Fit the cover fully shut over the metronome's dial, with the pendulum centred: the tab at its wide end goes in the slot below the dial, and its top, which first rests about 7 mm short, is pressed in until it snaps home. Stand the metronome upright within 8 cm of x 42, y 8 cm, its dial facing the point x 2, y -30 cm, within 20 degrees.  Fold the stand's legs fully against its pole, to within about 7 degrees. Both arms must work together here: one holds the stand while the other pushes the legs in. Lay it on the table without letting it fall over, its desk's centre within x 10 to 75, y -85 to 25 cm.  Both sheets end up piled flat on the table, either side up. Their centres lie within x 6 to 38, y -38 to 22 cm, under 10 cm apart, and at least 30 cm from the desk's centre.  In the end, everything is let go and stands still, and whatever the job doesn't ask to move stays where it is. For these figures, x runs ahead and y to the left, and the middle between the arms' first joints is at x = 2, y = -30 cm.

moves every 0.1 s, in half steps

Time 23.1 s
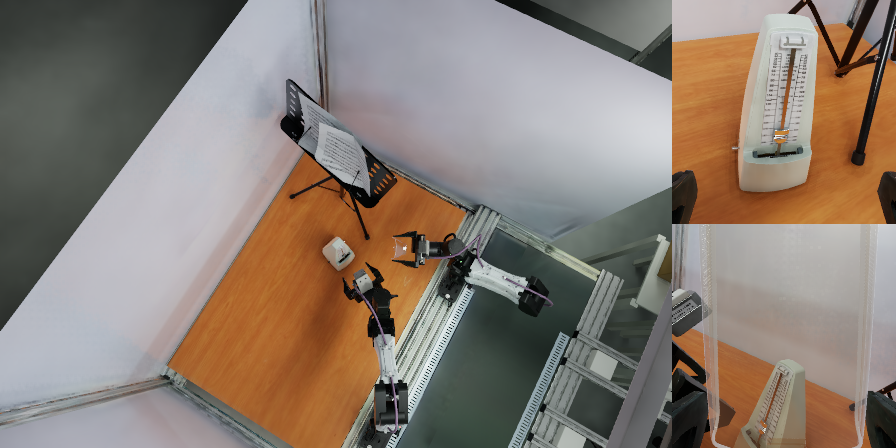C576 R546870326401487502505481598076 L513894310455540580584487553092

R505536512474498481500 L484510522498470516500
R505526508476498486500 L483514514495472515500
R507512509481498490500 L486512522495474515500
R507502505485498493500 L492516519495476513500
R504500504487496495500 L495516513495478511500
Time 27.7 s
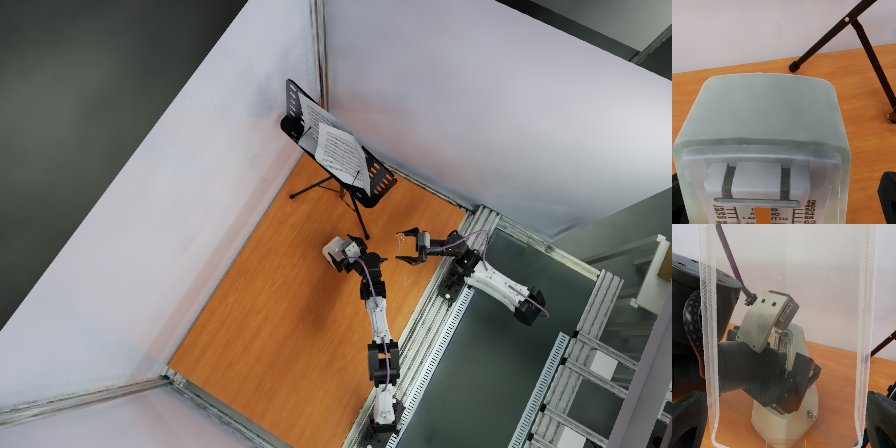C576 R549876329400499506506499600076 L498901335437537568573499568092

L494512499494502501500
L498510498
L502508500
L504504500
hold
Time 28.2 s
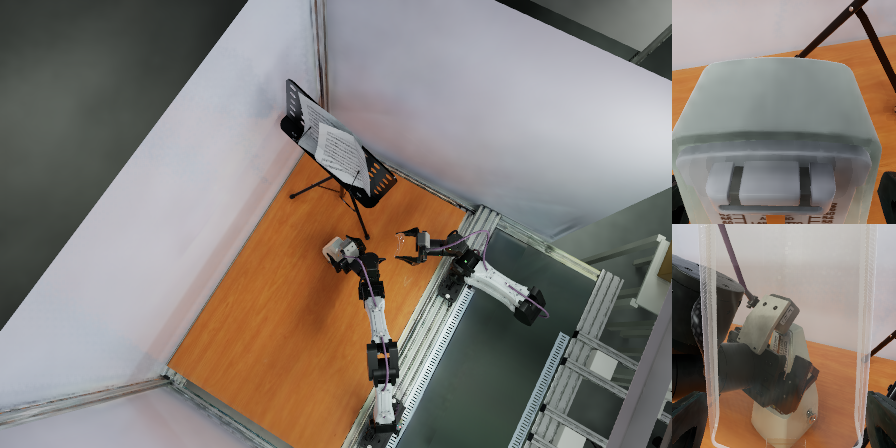C576 R549876329400499506506499600076 L498903334437538568574501568092

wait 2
L502498500500500500495
L502498500500500500495
L502498500500500500492
L502498500500500500492
L500498500500500500492
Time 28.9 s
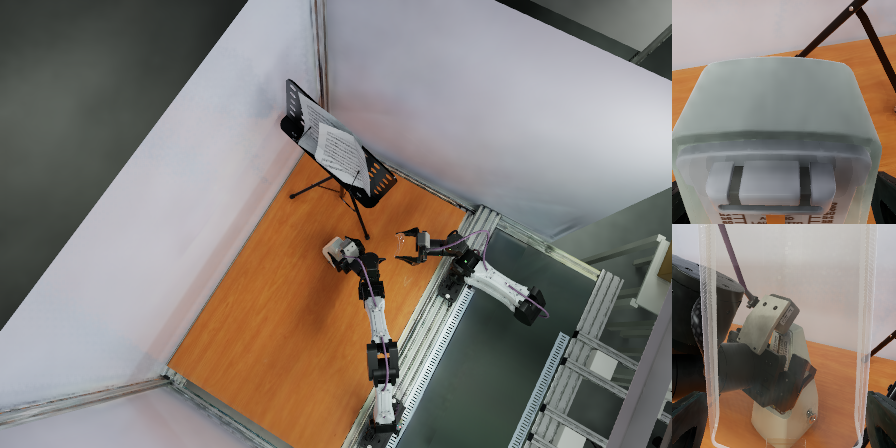C576 R549876329400499506506499600076 L498903334437538568574501568081

L500498500500500500492
L500498500500500500492
L500498500502500500492
L500498500502500500492
L500498500502500500492
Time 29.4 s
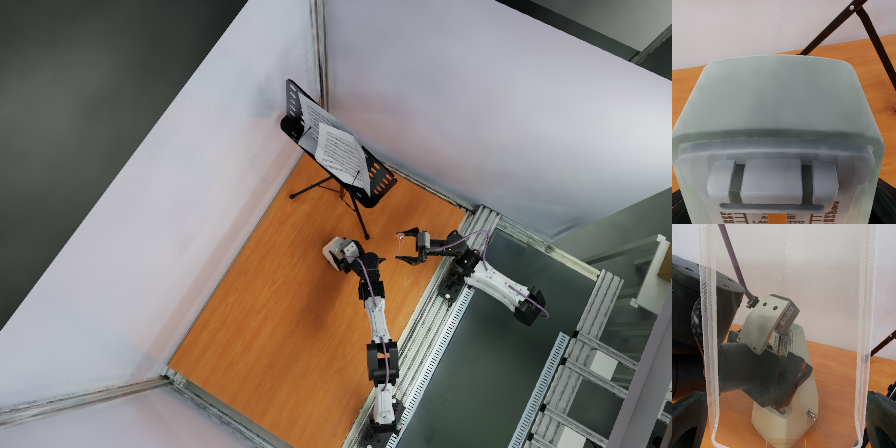C576 R549876329400499506506499600076 L497903334437538568574501568067

L500498500502500500492
L500498500502500500492
L502498502502500500492
L502498502502500500495
L502498502502500500495
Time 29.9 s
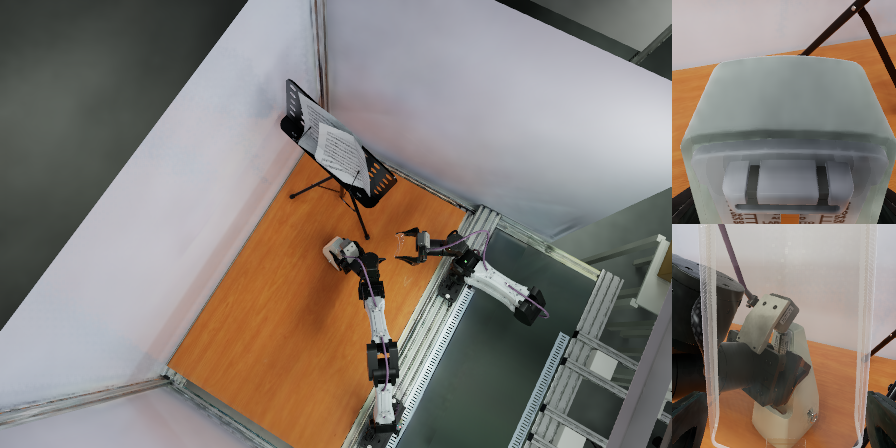C576 R549876329400500506506499600076 L497903334437538567573501568063

L498472496502498500506
L495446490
L482446464500490500500
L471444437500482500500
L468444423502478500500
L456444406504472502500
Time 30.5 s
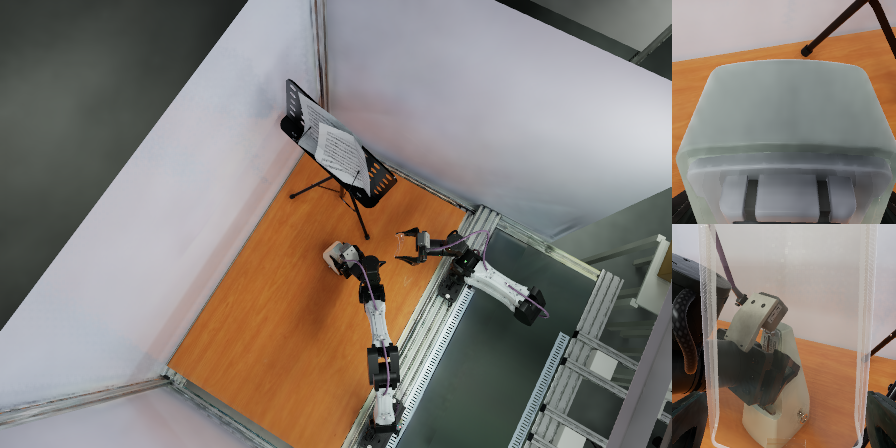C576 R549876329400500506506499600076 L497903328436542565572501570063

L443444399507466505500
L434442392507462507500
L441442414509466509500
L441442414509464509500
L442442409511464509500
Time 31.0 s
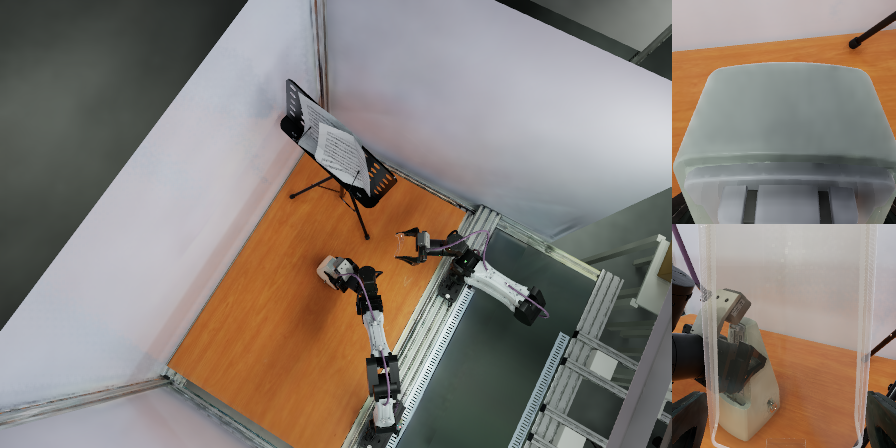C576 R549876329400500506506499600076 L491903314429543556563502578063

L439442396511460509500
L445442413509466511500
L443442411509464511500
L444442409509462511500
L443442395509460511500
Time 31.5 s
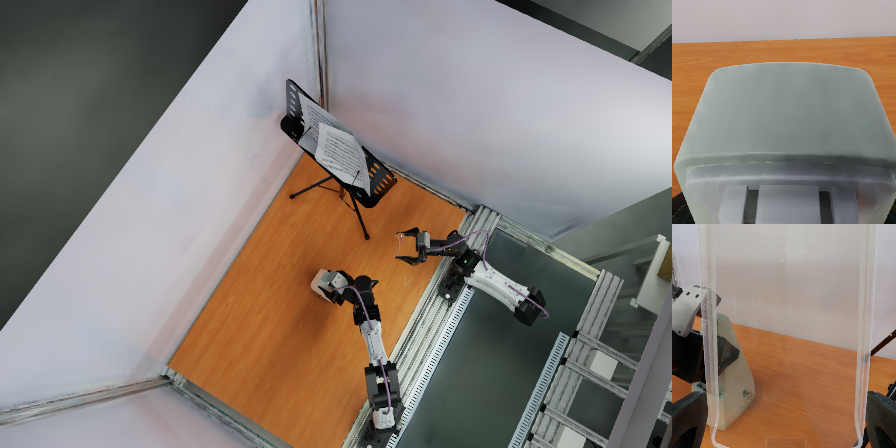C576 R549876329400500506506499600076 L485903301422544546552503585063

L448442411509466511500
L446442407511464511500
L446442403511462511500
L445444393511460511500
L452442410511464513500
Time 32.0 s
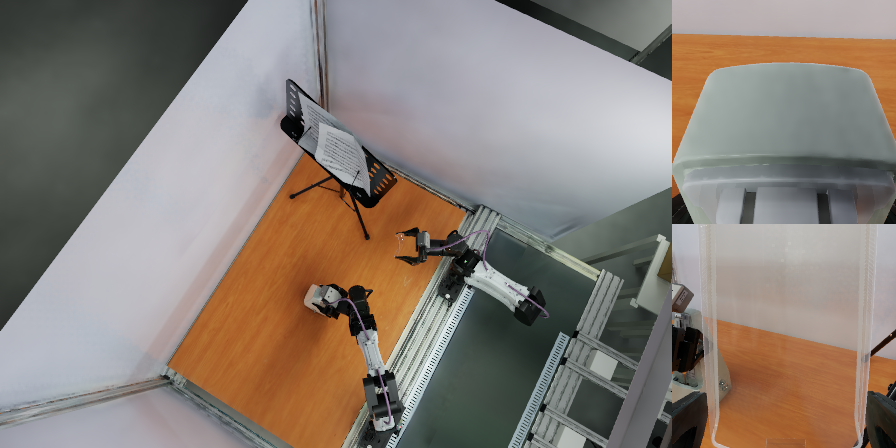C576 R549876329400500506506499600076 L478903287417544534540504592063

L452442408511464513500
L452444406511462513500
L451444395511460513500
L454444410510464515500
L454444406510464515500
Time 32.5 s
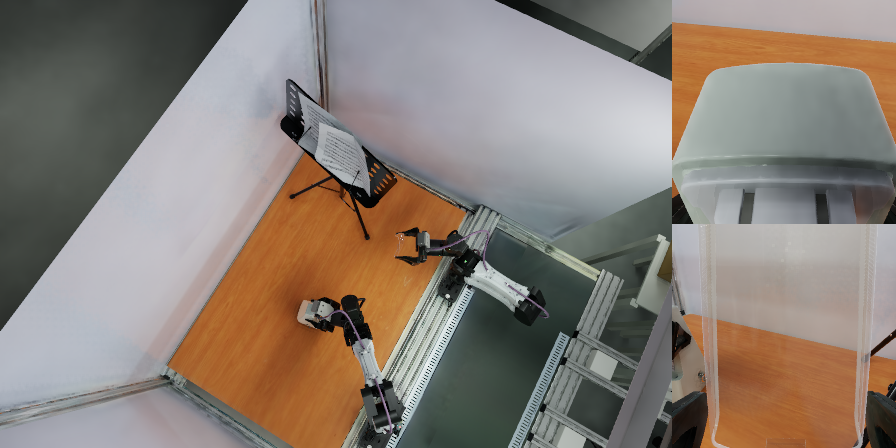C576 R549876329400500506506499600076 L472903274413544522527505596063

L456444404510462515500
L453444392512460515500
L458444408510464515500
L458444404510464517500
L458444404510464517500
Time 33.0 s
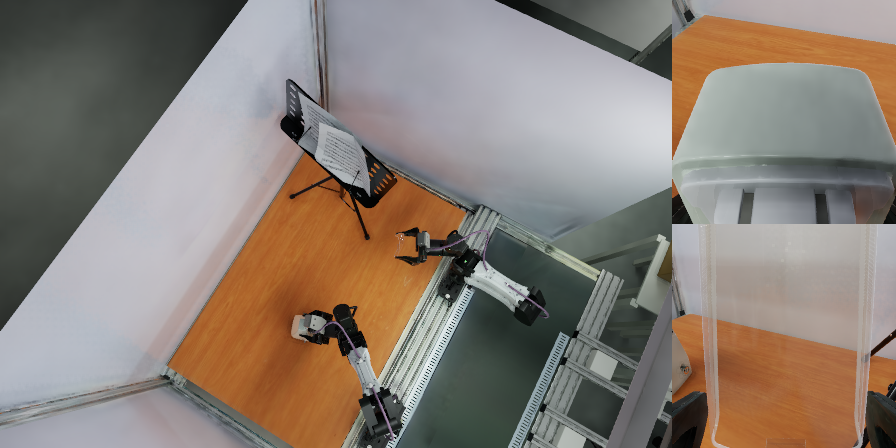C576 R549876329400500506506499600076 L466903261411545511515505599063

L457446392510460517500
L460444410508464517500
L462446407508464517500
L464450405506464517500
L459452392506460517500
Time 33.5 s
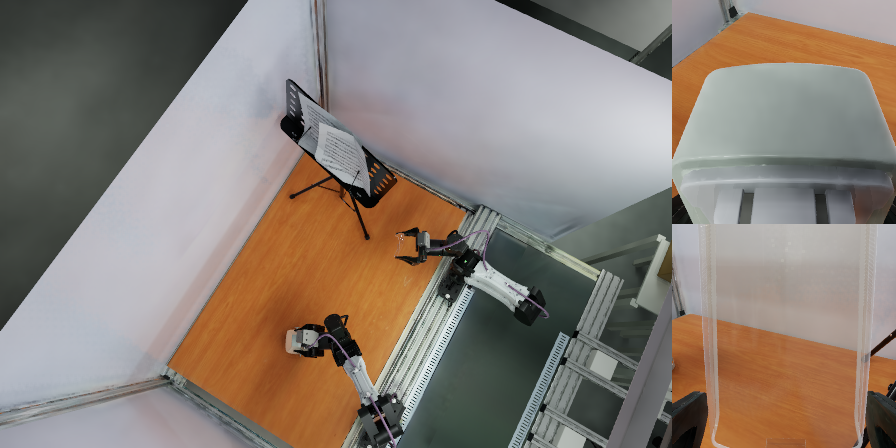C576 R549876329400500506506499600076 L460902247411545499501505600063

L464450407506464519500
L466448407506464519500
L468450405504464520500
L463448395506462519500
L466448409504466520500
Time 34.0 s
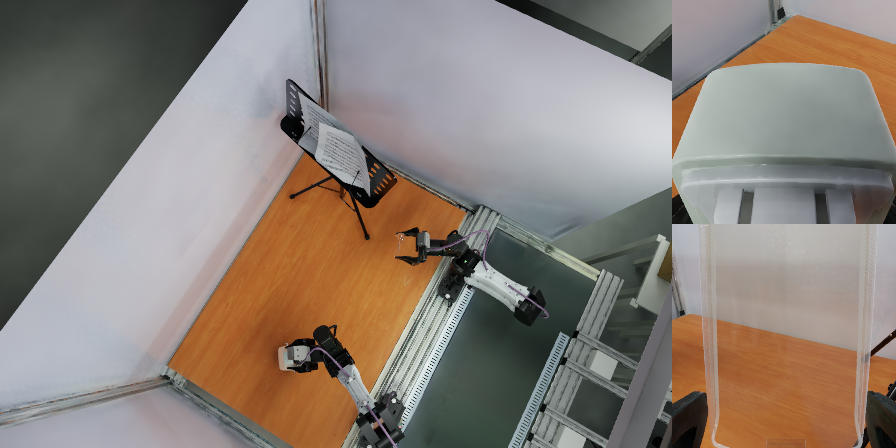C576 R549876329400500506506499600076 L454902233412544486486505599063

L468452409504466520500
L473454416502468518500
L471454413502468518500
L471452417502468520500
L481462434502474520500
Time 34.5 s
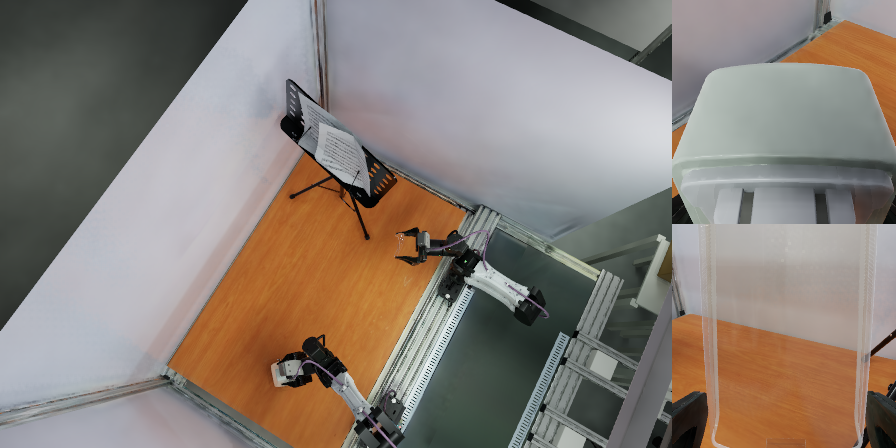C576 R549876329400500506506499600076 L449903221414544474474505596063

L489472455504480520500
L492476467502484520500
L492480467502484518500
L493482469500484516500
L495488470497486514500
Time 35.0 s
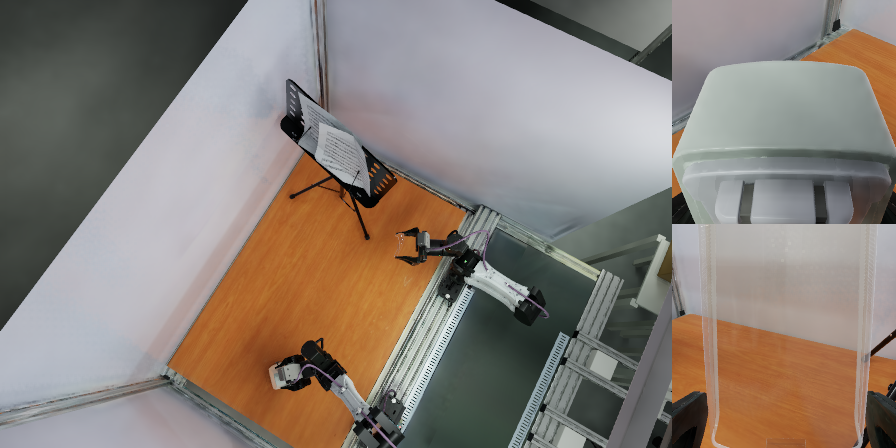C576 R549876329400500506506499600076 L448903219413542473471502596063

L497492472497486512500
L497498474497486512500
L497502474497486510500
L498502476495488509500
L500502476497488506500
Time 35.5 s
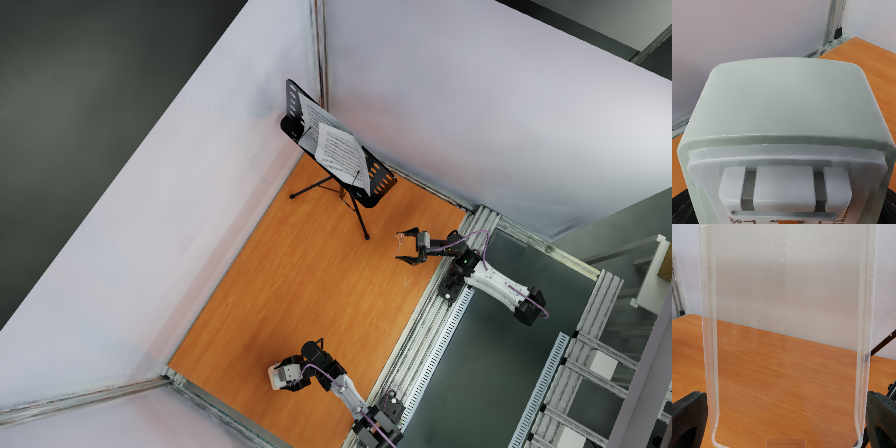C576 R549876329400500506506499600076 L447903218412539472470501595063

L501504476496490504500
L502502478496490504500
L502504478496490504500
L502504478496490504500
L502504478496490504500
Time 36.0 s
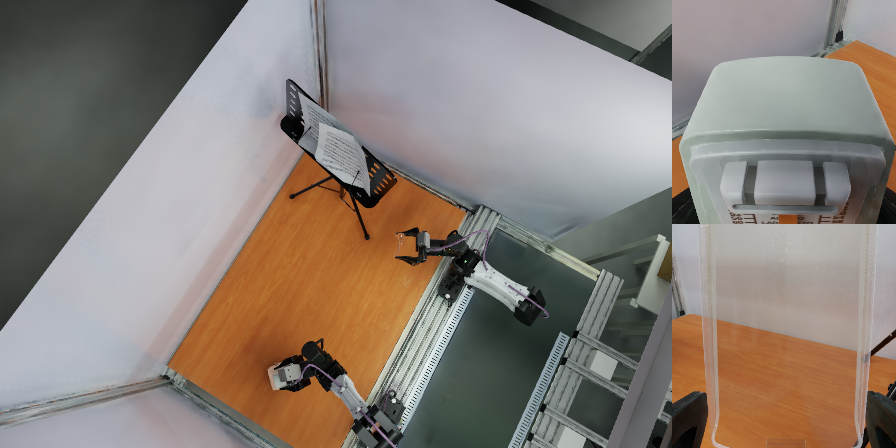C576 R549876329400500506506499600075 L447903218412538471469500595063

L502504480496492502500
L502504484496494500500
L503504488494496499500
L503506494494498497500
L504504498496500496500
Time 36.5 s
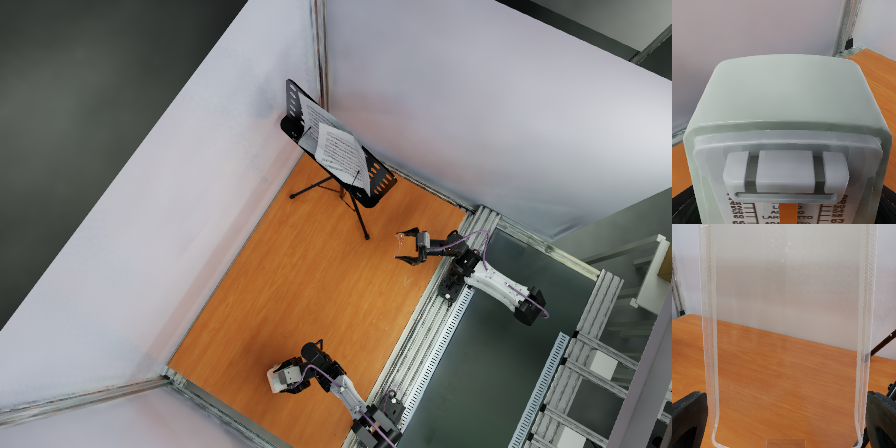C576 R549876329400500506506499600075 L447903215412536468465499594063

L504504500
L504504500
L502504502
L502504502
L502504502
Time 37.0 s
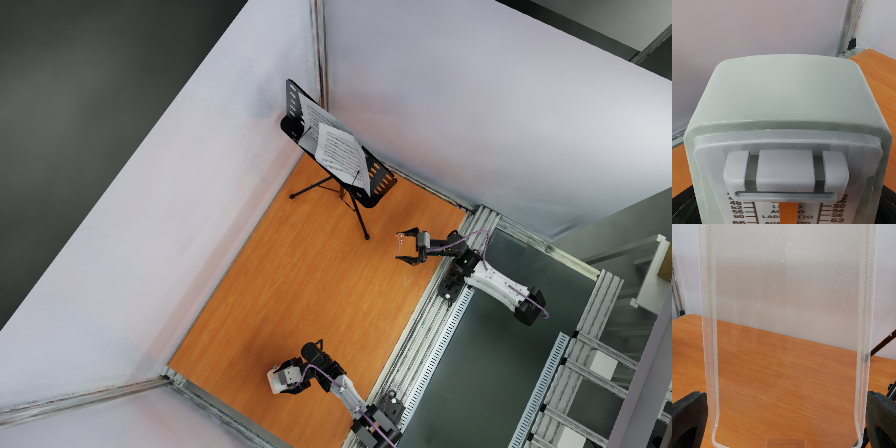C576 R549876329400500506506499600075 L447903215413536467464500593063

L502504504
L502504504
L502504502
L502504504
L500502504
L500502504
L500502504500502498530
L500502504500502498530
L498498504502502500521
L495492509507502505500
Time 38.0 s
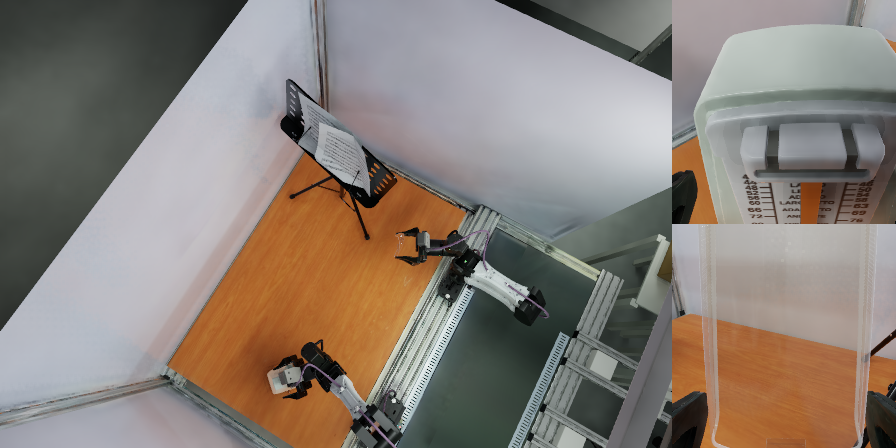C576 R549876329400500506506499600075 L448905214414538466465505594092

L493490509507502507500
L493488509507500507500
R482506478500496500500 L514482515507500505500
R463514454500494500500 L536476520
R449520435500492502500 L555470522
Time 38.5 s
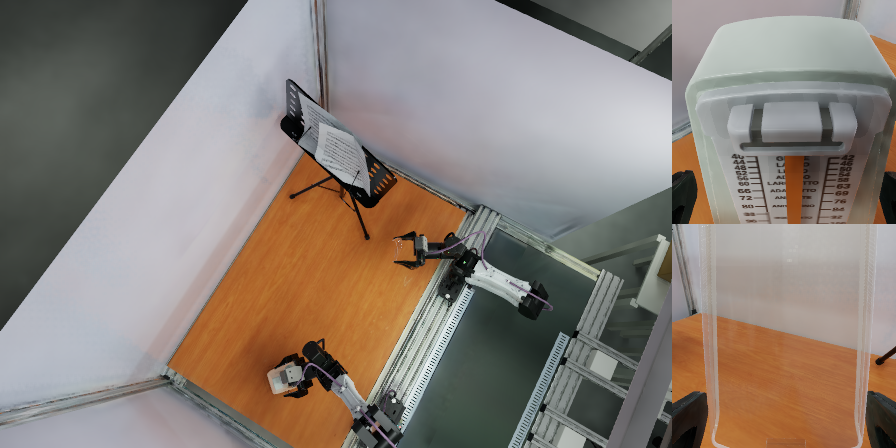C576 R545878322400500499499500600075 L450905216414539468467503594092

R444524442500500502500 L556460516502504504500
R446516459501510506500 L545454503500506504500
R444504468503512510500 L535454490498508502500
R444492466503512514500 L528466483496514498500
R444484464504510518500 L526480481491524493500
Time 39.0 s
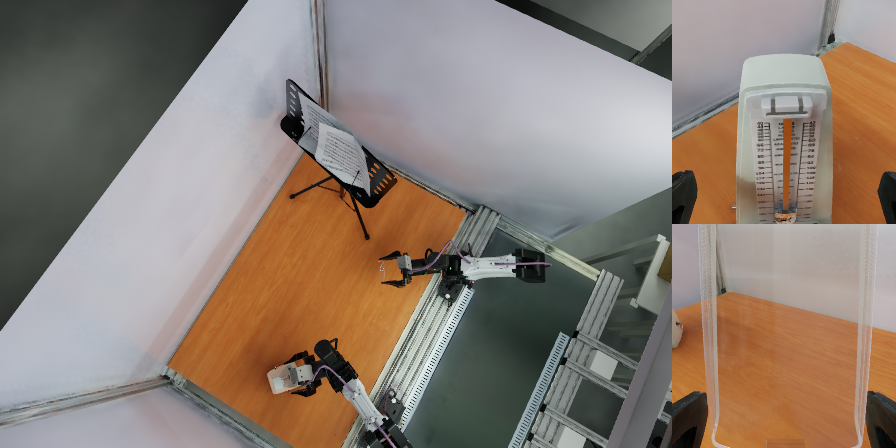C576 R534888307401508490491501600075 L457897218411538476473499596092

R443476458502510522500 L520488482489530489500
R443468456501508526500 L513484487491536489500
R441460454499506528500 L505482489493538491500
R435444453497504532500 L503482492493538491500
R430438447497504532500 L504484496493540491500
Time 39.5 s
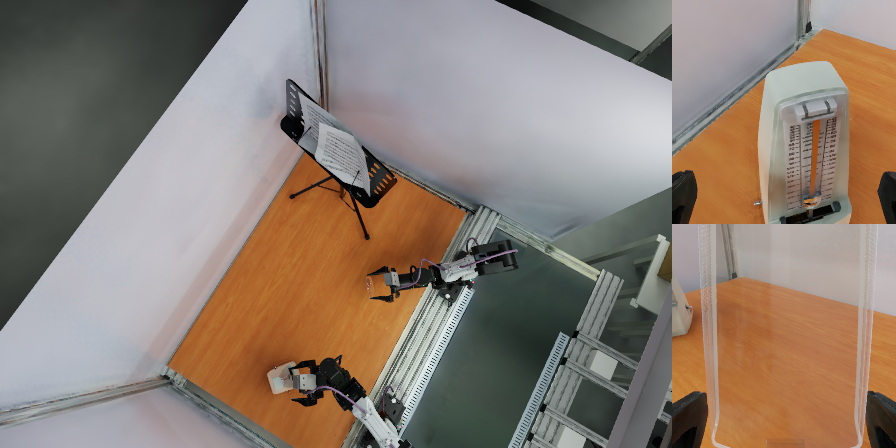C576 R525896295401511487487499599075 L460893214410543492492503600092

R430444443495502531500 L502484500493542491500
R433456441495500527500 L504488500493544489500
R433466441496500523500 L504492500491544489500
R435472440496500521500 L506496499491546487500
R435474436496498521500 L508498501489546487500
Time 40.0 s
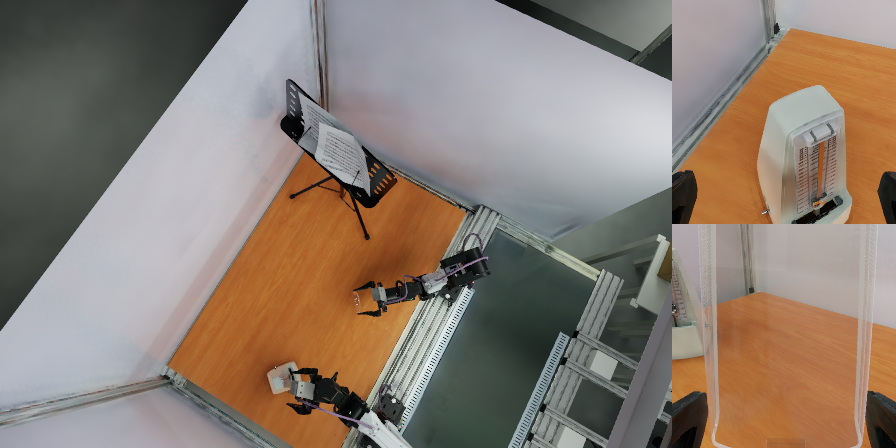C576 R513897281402505483483499598075 L459888211412547510513504599092

R437480434496498519500 L508494501490546485500
R437486434496496517500 L507488505491548487500
R437488432497496514500 L503478508493548489500
R437490432497496514500 L499464512497548492500
R436492430497496512500 L499460512497550494500
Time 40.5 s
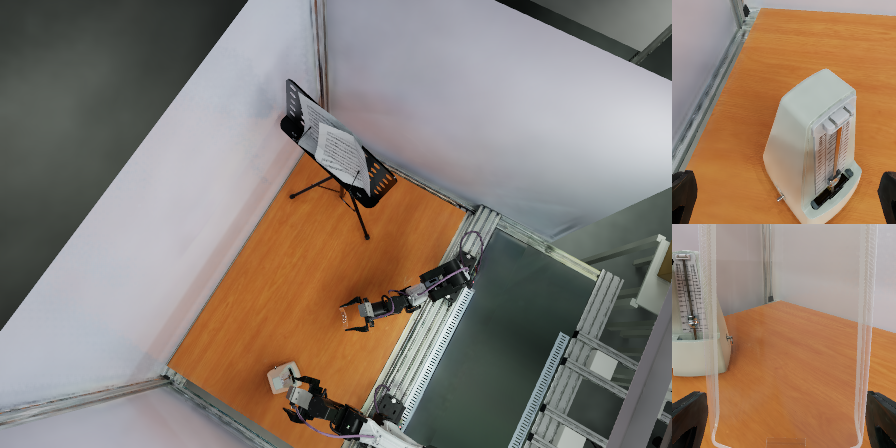C576 R501900267403501477477499597075 L458888208421556524534507594092

R438496430497496510500 L499460512497550494500
R438500430497496510500 L499464512497550492500
R438506430499494508500 L501472514497550490500
R440512428501494506500 L504474516497550490500
R440516428500494504500 L505474514497550490500
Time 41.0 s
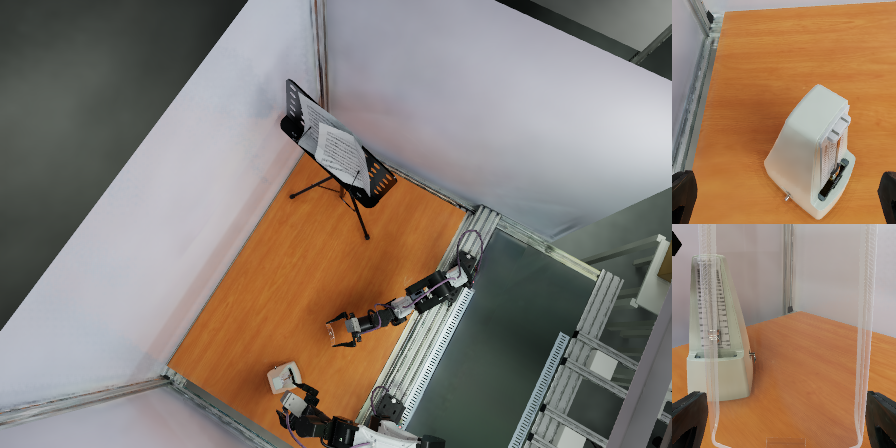C576 R490902254404496472472499596075 L456883206431561540554506584092

R442516424502492502500 L507474513499550492500
R442520422502492502500 L507474511499550492500
R442524422502492502500 L511478511499548490500
R442526422502490502500 L513480513499548490500
R444528421504490500500 L513480511499548490500
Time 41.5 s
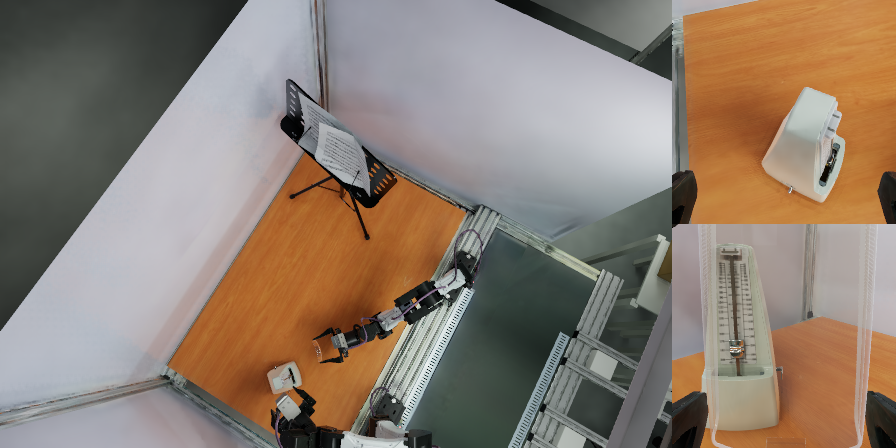C576 R478906240405494468468499595075 L454880205446566552572504570092

R444524423504490500500 L515482510499548490500
R446520427504490500500 L517484508499546490500
R453518435502492500500 L519486510501542490500
R462518446504492500500 L521486510503536492500
R467514457504494500500 L519486510503532492500
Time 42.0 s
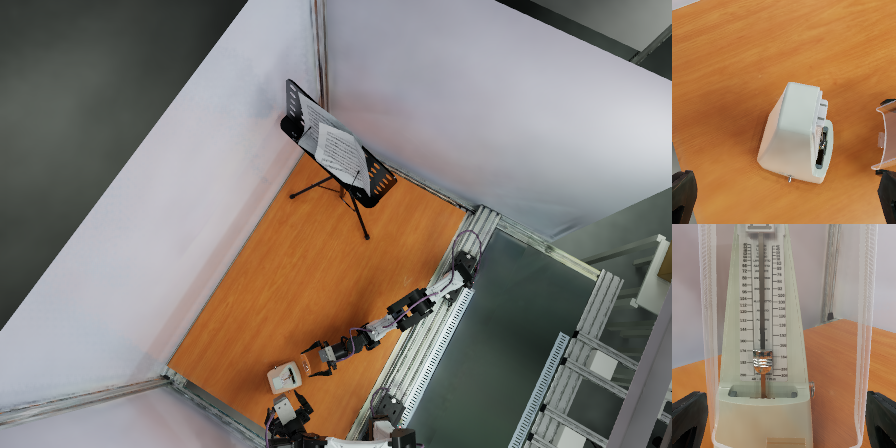C576 R469909229407494464464499593075 L453879204462571559585502553092

R470508467 L519486508503528492500
R471502473 L515484508505526493500
R476498478 L515486507505522493500
R478498480 L515486507507518493500
R480500482 L513484509507518493500
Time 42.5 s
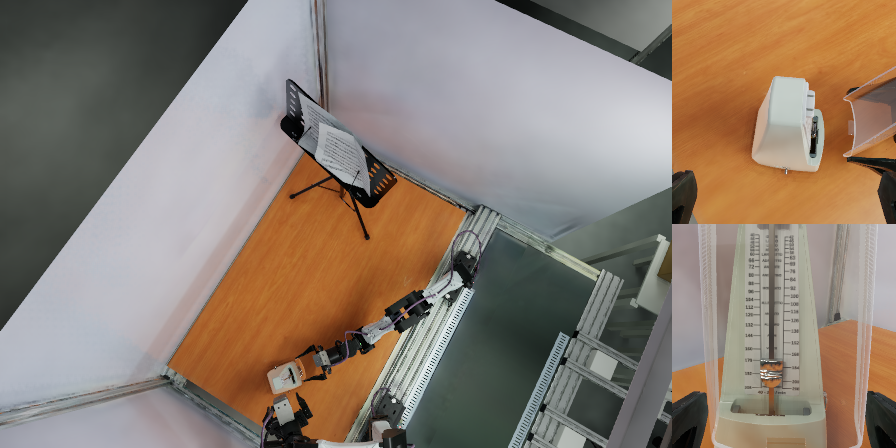C576 R465910226407494463463499593075 L454879204471574561590501543092

R478500484 L511484509507516493500
R478500484 L509484507508516495500
R483500488 L511486507508512495500
R489500491 L511486509510508495500
R493500493 L511484509510506497500
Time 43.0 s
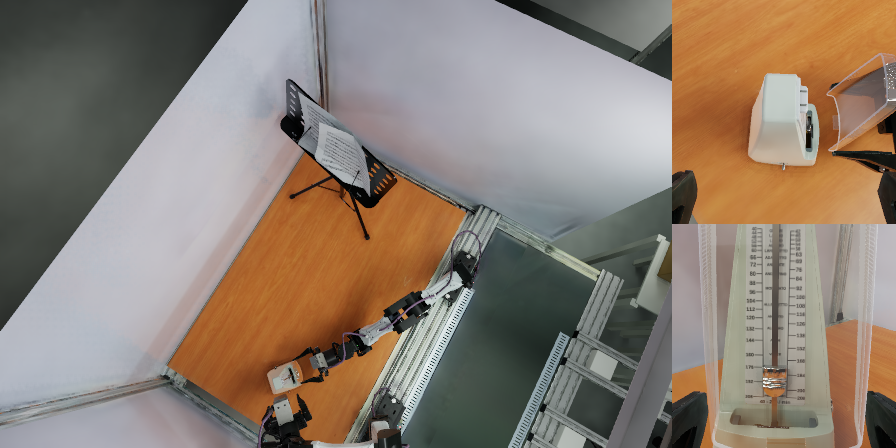C576 R462910224407495462463498593075 L455878203476575561593500537092

R493498495 L507484509510504497500
R493496495 L505484510510504497500
R493496495 L505486510510502499500
R495496494 L505492506508502497500
R498498496 L504498504
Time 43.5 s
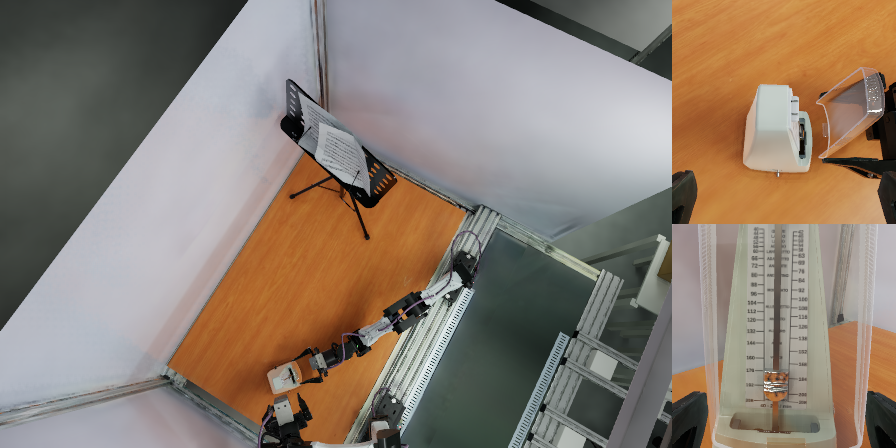C576 R462910224408495462462498593075 L455876205477573565593497536092

hold
hold
hold
hold
R493502495
R487508489500502498500
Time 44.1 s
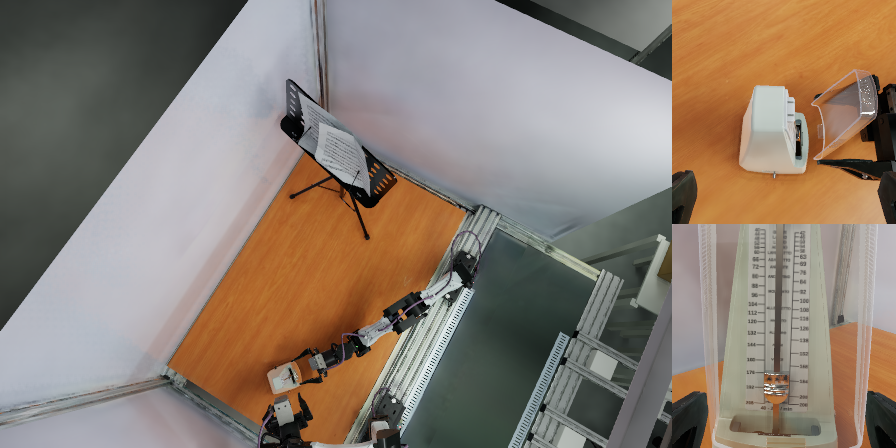C576 R461910223408494462462498593075 L456876205478572566593496535092

R482514486
R482520484500504496500
R489518487
R493516491
R497514494
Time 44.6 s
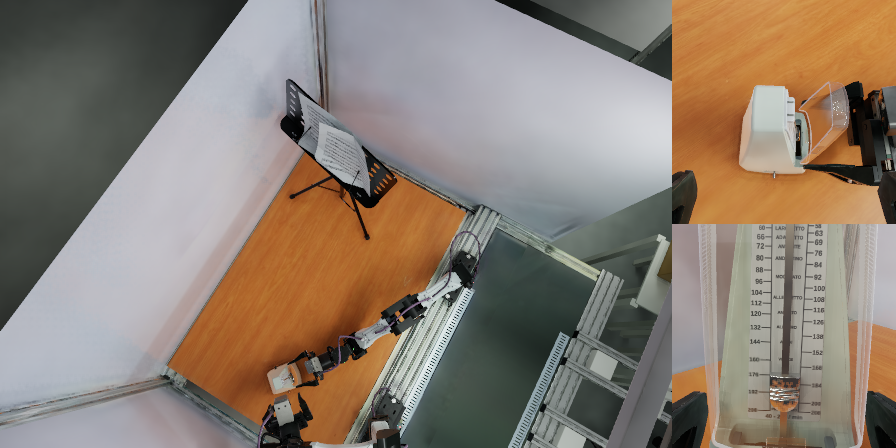C576 R458913221408495462462497593075 L456876205478572566593496535092

R496510496
R496510496
R498514498
R500516498
R500518498499502494500
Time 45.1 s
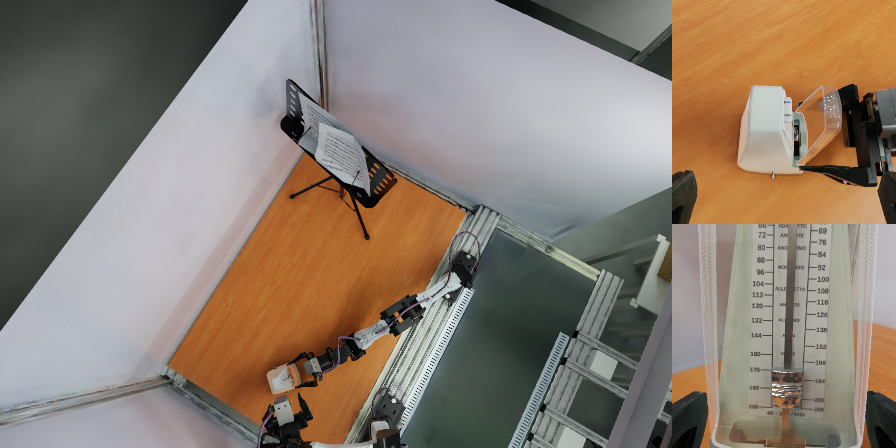C576 R457914220408495462462498593075 L456876205478572566593496535092

R500518498501502494500
R500512498503502490500
R500512498505502485500
R500514498506502481500
R498514500508504477500
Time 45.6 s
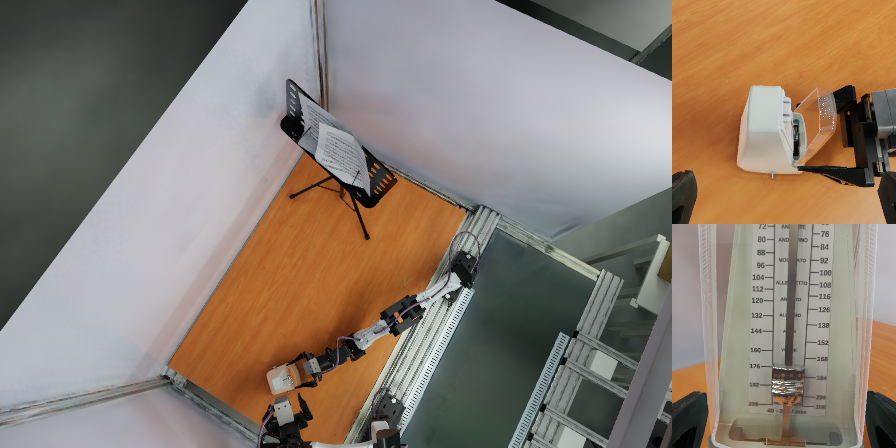C576 R457914220408496462462497593075 L456876205478572566593496535092

R500514500509502473500
R500516500511502469500
R502516500509502473500
R502514502506502479500
R504514502504502483500
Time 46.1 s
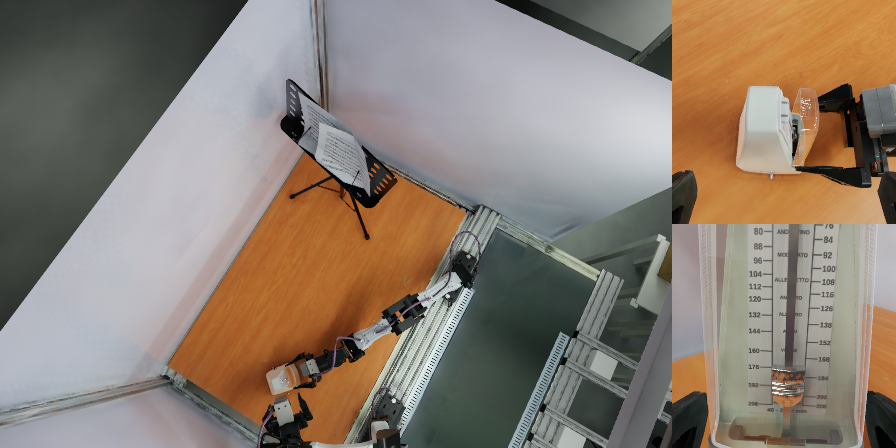C576 R456915219408504462462498593075 L456876205478572566593496535092

R504512502505502485500
R504512502505502485500
R504514502505502487500
R504512502503502492500
R504512502503502494500
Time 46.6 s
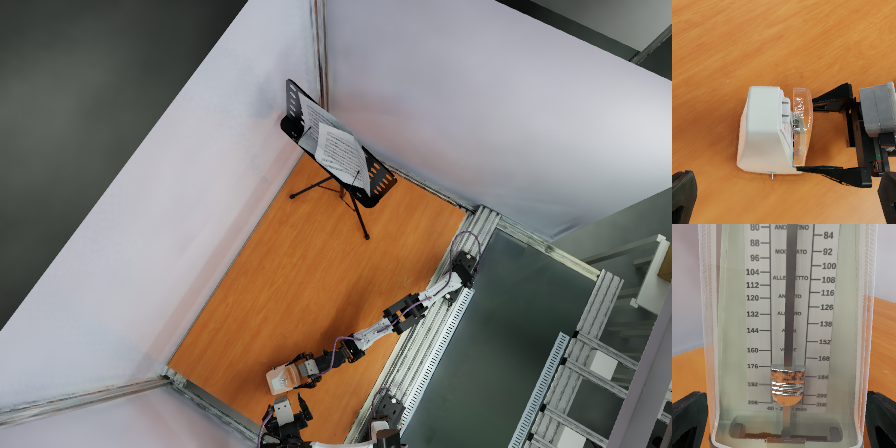C576 R456915219408509463462499593075 L455876205478572565593496535092

R504512502
R504512502
R504510502
R504510502
R504510502
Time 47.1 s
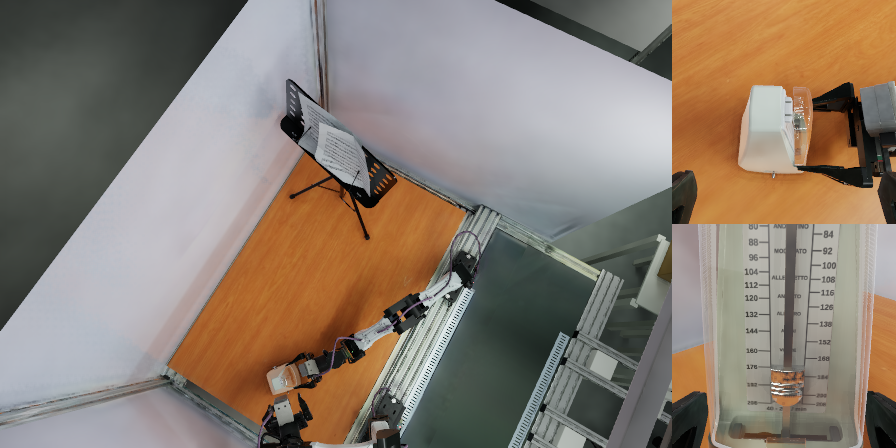C576 R456915220407510463463499593075 L455876205478572565593496536092

R502510500
R502510500
R502510500
R500510500
R502510500
R500508500
R500508500
R500508500
R500508500
R500508500
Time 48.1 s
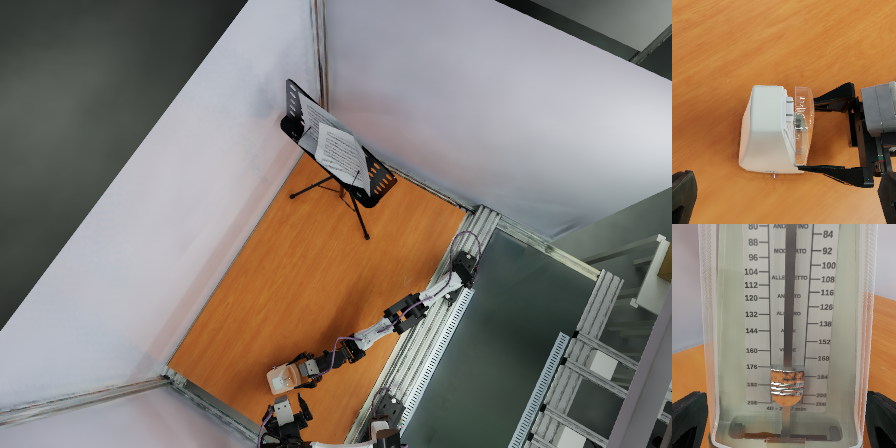C576 R456915220407510463463499593075 L455876205478572565593496536092

R500508500500500500518 L500500500500500500495
R500508500500500500518 L500500500500500500495
R500504500500500500513 L500500500500500500493
R496478498495500509500 L500500500500500500493
R494464497493500511500 L500498500500500500494
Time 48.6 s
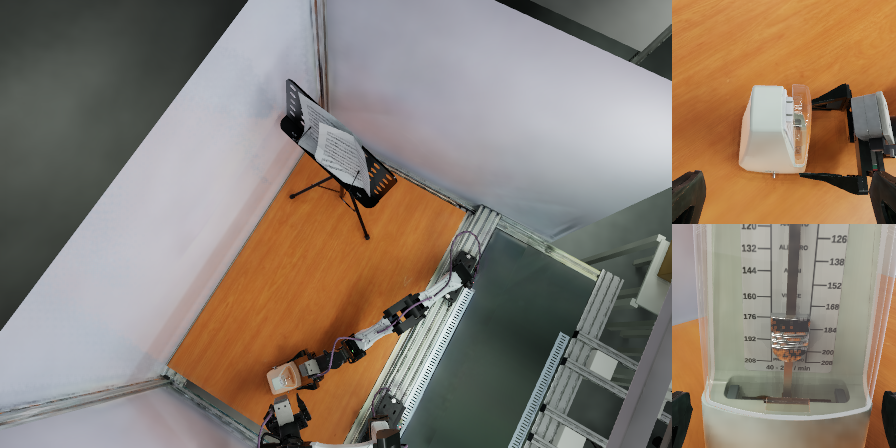C576 R457921220408517464463497593092 L455876205478572565593496536082

R494462497491500513500
R494464497493500511500
R494468497493500511500
R494474499495500507500
R523478510496500504500 L490516517
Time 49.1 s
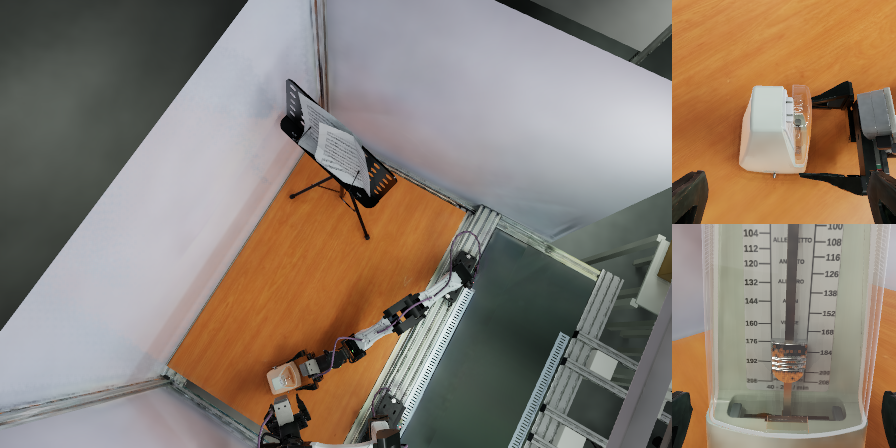C576 R457918220408512463463498593092 L455876205478572565593497536081

R552480521 L479534532
R578482530 L472550543
R580452530496500504500 L477560549
R552414519491502513500 L481552534
R538402516490502517500 L485542526
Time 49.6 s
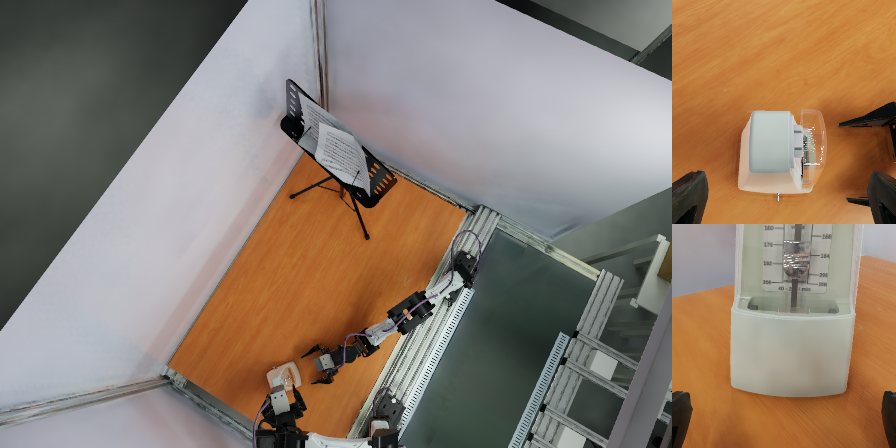C576 R470923224409517463462497592092 L451882211478572565594497534081

R532416517490504515500 L486534520
R537442522495504509500 L492534519
R534456519497502506500 L496534519
R530456515496502504500 L498532516
R519452512495502507500 L501528512
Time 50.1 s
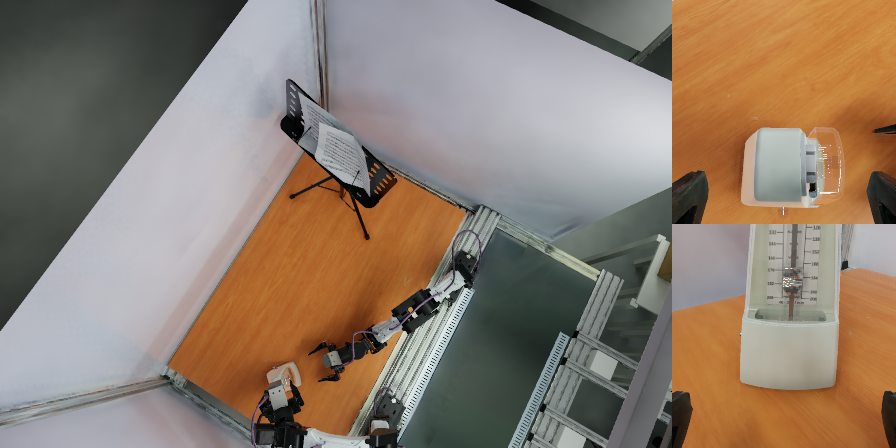C576 R477920227408514463462497592092 L449885214476572565593499536081

R511452509495502507500 L501528512
R505454506495502507500 L501530514
R503458506496502504500 L502532516
R503462506 L502534516
R503462506 L503532514
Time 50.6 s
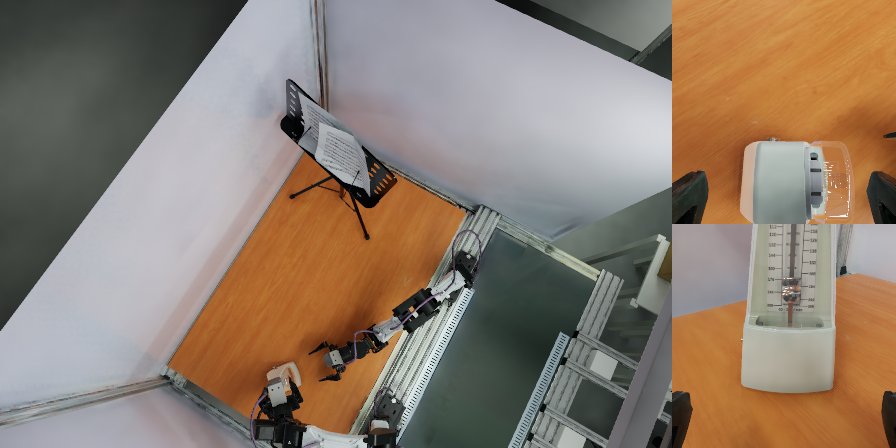C576 R477917227408512463462498593092 L448888216476572565593499536081

R502466504 L505526510
R502478504 L505522508
R502500502 L507520505
R502516500 L506520503
R502518500 L508520503
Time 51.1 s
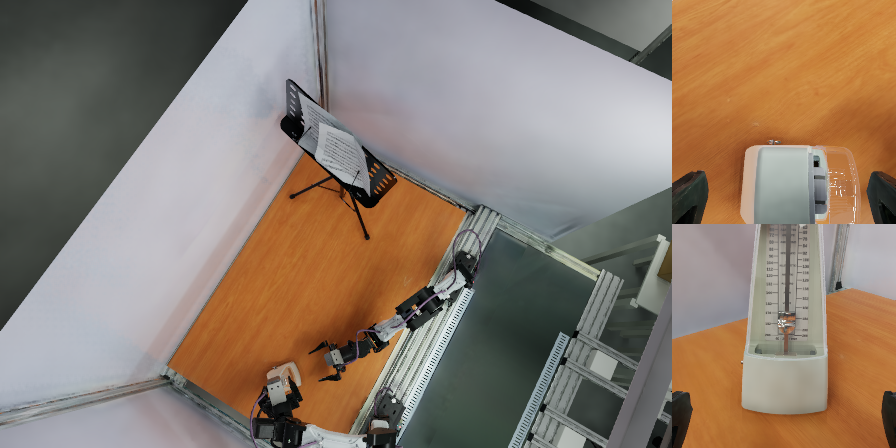C576 R477912228407509463463499593092 L448888217476572565593499536081

R502518500 L508520503
R502516500 L508518503
R500514500 L504510504
R500512500 L502504502
R500512500
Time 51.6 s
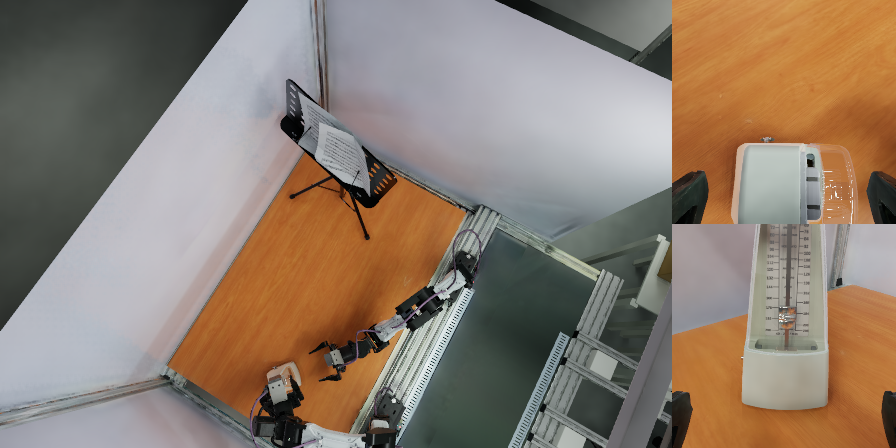C576 R477912228408510463463498593092 L449891217477573565593497536081

R500510500
R500508500
R500508500
R500508500
R500508500
R500508500
R500508500
R500508500
R500508500
R500506500
hold
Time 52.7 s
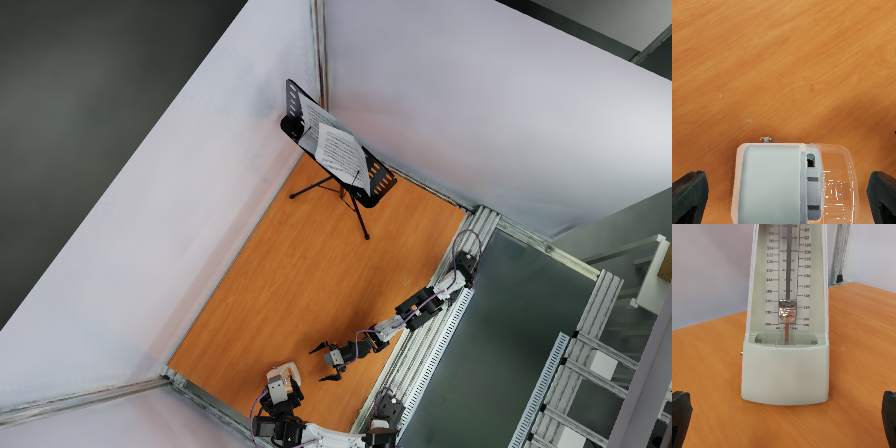C576 R477914228408511463463498593092 L449891217477573565593497536081

hold
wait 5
R509488527500502502495 L500498500500498500495
R520480554502502502495 L500498500500498500495
R528468577502504504492 L500498500500498500492
R515438563499502510492 L500498500500500502492
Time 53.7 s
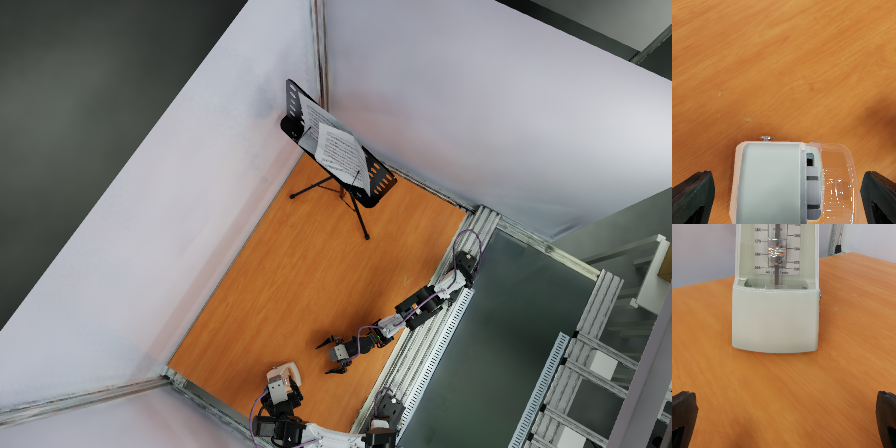C576 R483922234409520465463496593084 L449891217478573565593496537072

R503398564492504521492 L500496500500500502492
R505390566492502523492 L500496500500500502492
R520404578498502520492 L498494500500500502492
R512420561498502516492 L498494500500500502492
R510418561498502518492 L498496500500500502492
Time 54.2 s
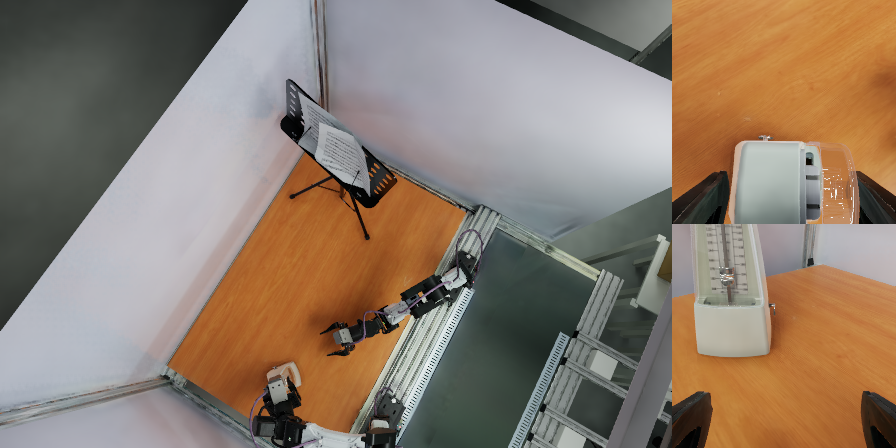C576 R486914247407515468467496594070 L449891217478573565593496537058

R515420563500500518492 L498496500500500502492
R524424578502500516492 L498496500500500502492
R515424563500500516494 L498496500500500502492
R513420563500500518500 L502496502500500502492
R519424562500500518500 L502496502502500500492
